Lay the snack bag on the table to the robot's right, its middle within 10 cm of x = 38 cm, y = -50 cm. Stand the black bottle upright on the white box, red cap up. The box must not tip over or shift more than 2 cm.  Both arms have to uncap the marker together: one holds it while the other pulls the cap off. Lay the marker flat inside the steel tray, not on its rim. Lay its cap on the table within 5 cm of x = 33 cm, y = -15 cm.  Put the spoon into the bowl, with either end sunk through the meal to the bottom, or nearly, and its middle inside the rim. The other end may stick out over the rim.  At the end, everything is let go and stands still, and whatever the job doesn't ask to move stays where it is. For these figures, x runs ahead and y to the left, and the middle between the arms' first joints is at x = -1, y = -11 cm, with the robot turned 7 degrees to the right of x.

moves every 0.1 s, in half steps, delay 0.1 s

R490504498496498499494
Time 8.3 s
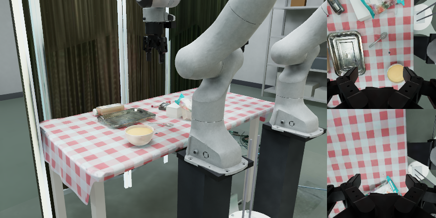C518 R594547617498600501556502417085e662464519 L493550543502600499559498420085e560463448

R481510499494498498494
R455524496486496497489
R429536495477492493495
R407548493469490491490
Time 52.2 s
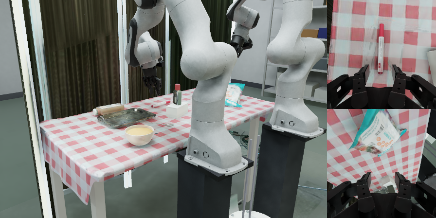C518 R596567659461582458544477413046e635462579 L490604625519596519572500430044e501480518

L497494497
L500496496
L500496494
L500496494
L500496494
L500496494
L500496494
L502496494
L502496494
L500496494
L502496494
L502498494
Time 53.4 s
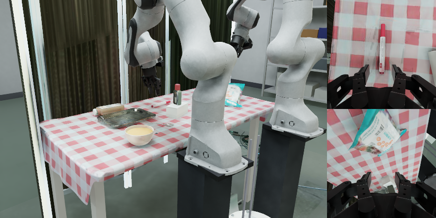C518 R596567659461582458544477413046e635462579 L489603626519596519572500430044e500480518

L503500493
L503502493
L502502494
L501500496
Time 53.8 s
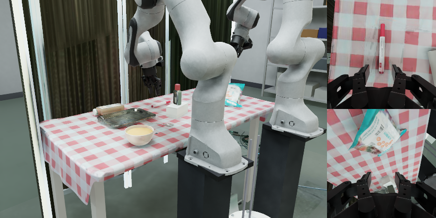C518 R596567659461582458544477413046e635462579 L489603626519596519572500430044e501480518

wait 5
L502508501498502499500
L504514501
L506532507
L509550510499504502500
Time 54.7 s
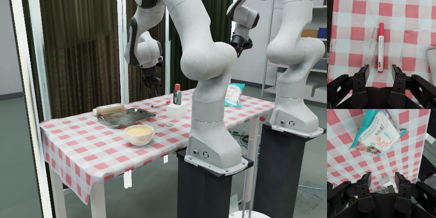C518 R596567659461582458544477413046e635462579 L489603625519596519572500430044e501479518

L511564515
L513572522500504500500
L513570528
L508556531
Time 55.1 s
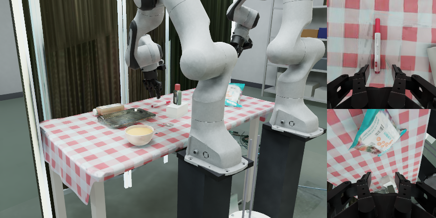C518 R596567659461582458544477413046e635462579 L491609623519597516570498429044e500481520

L502548535
L499540536
L499538538
L499536538
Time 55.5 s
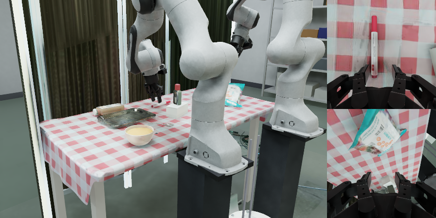C518 R596567659461582458544477413046e635462579 L492614623519597515569498428044e499484522

L499536536
L499538536
L499536536
L499534536
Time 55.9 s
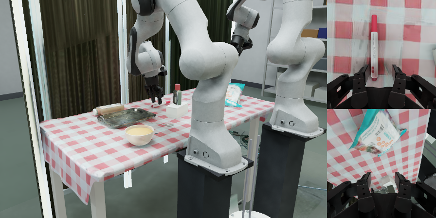C518 R596567659461582458544477413046e635462579 L493616624519597515569498428044e498485523

L498528533
L496524533
L496522533
L494520532
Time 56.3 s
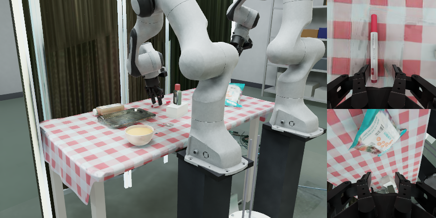C518 R596567659461582458544477413046e635462579 L493617624519597516569498428044e498486524

L497520531
L498520527
L499516519
L500510513
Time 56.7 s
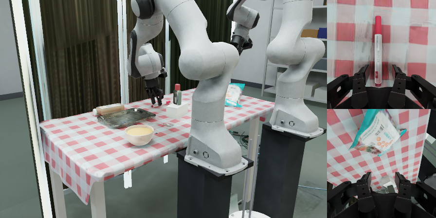C518 R596567659461582458544477413046e635462579 L493619627519597517570499428044e498488526

L499502504
L496494499
L498492495
L500494494
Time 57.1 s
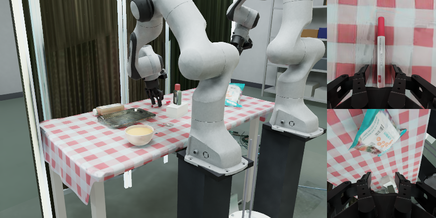C518 R596567659461582458544477413046e635462579 L492621629519597518570499428044e497490527

L500494494
L500494494
L500494494
L500494494
L500494494
L500494494
L500496494
L501496492
L503498493
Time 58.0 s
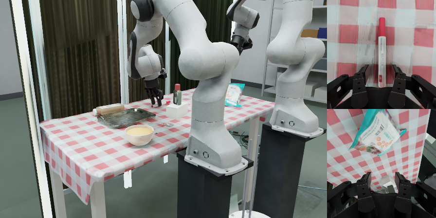C518 R596567659461582458544477413046e635462579 L492620629519597518570500428044e497490527

L503500493
L503500493
L502500494
hold
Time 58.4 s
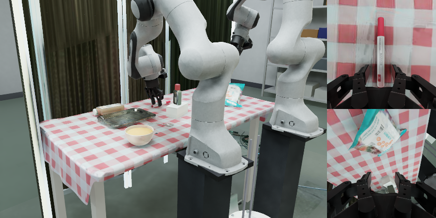C518 R596567659461582458544477413046e635462579 L492620628519597518570500428044e498490527

hold
hold
hold
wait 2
L502500501500500500460
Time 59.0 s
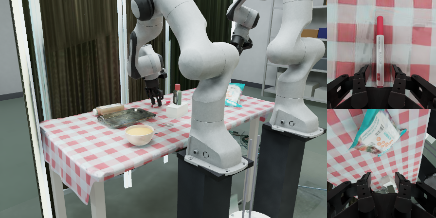C518 R596567659461582458544477413046e635462579 L492620628519597517570500428044e498489526

L502500501500500500460
L502500501500500500460
L502500501500500500474
L502500501500500500487
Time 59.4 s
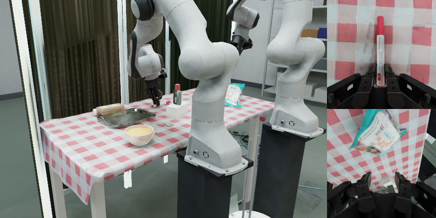C518 R596567659461582458544477413046e635462579 L492620628519597517570500428014e498489526

L502500501500500500486
L499500502500500500486
L499500502
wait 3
R490500498502500501500 L499490502
R480500497 L499480502
R452498493506496502500 L500452500
R427496490508494501500 L499424497500502500490
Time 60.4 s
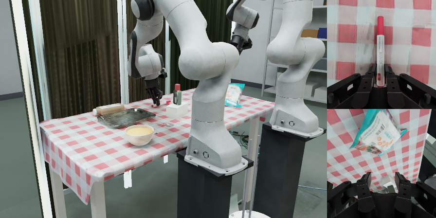C518 R595568659461582459544478413046e635462579 L492619628518597518570500428014e498488526

R409496487508494501500 L500404496501504498490
R401496484508494501500 L499392491501506498490
R403496485506496500500 L500392487501508498490
R405496486506498500500 L502396484501510498490
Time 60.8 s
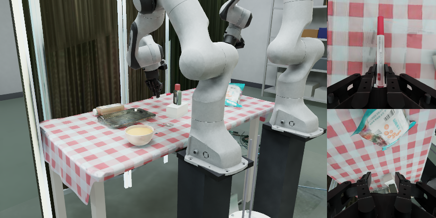C518 R585567658462584461548482414046e633461577 L492608629518597517569500428014e500484523

R409496487506498500500 L502400484501514498490
R411494488506498500500 L502406484501514496490
R408494489508498501500 L503416486501514496490
R405494490508498501500 L502426488501514496490
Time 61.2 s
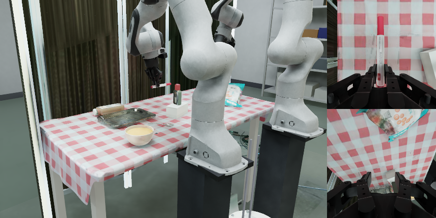C518 R569567655463586464552487416046e630461576 L492591628518597516566500425014e505476516

R407494491506498500500 L503436493501512496490
R405494492506498500500 L503458497504510495490
R401492495506496500500 L502476501504508495490
R404492500506498500500 L501490503505506493490
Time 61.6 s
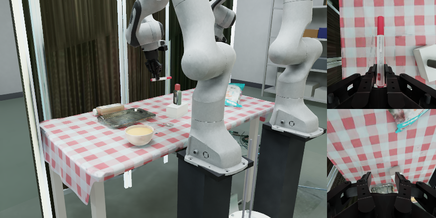C518 R556566652464588467555491417046e627461575 L492582626517597515564500423014e508472512

R399494503506496500500 L503498503503506493490
R396500504504496500500 L503500503503506493490
R399504507504496500500 L502500505504506495490
R394512509505496498500 L502498505504506495490
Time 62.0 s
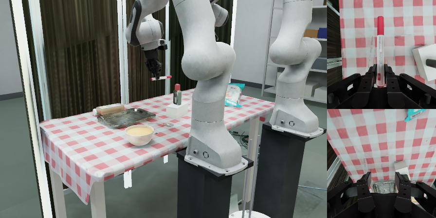C518 R543564649464589471558497419046e625461574 L492581626519597515563500422014e508471512

R391516511505496498500 L502500505
R401518512503496497500 L500500504
R404528507504496495500 L500502504
R405538503504496495500 L500502504
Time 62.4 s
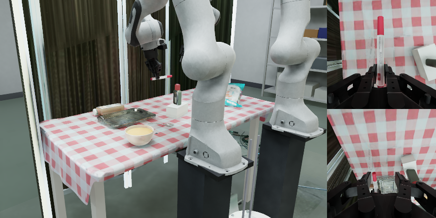C518 R531563647464589473560500420046e621463575 L492581626520597516561500421014e508471512

R427536507503498493500 L500502504
R435550501501498492500 L500502504
R441558497501500492500 L500504504
R456552503500500494500 L499502504
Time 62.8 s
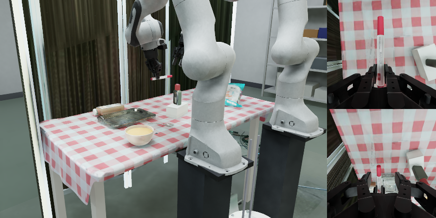C518 R520566644464590474561502421046e617465578 L492581626520597516561500421014e508471512

R457556501500500494500 L499502504
R461554501500500494500 L499500504
R463552501500500494500 L498498506
R465550502 L498498506
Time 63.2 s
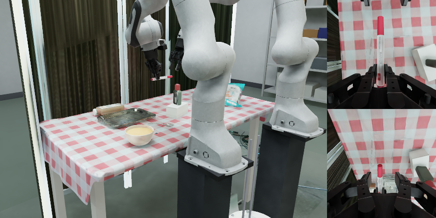C518 R515573641464590474562502421046e613467580 L492582626521597515561499421014e507472512

R469548503 L499498504
R474544507
R476540508
R479532509
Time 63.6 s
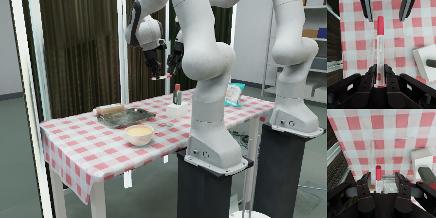C518 R513577639465590474562502422046e611468581 L492581626521597516561500421014e507472512

R479530509
R479532509
R479534509
R479532509
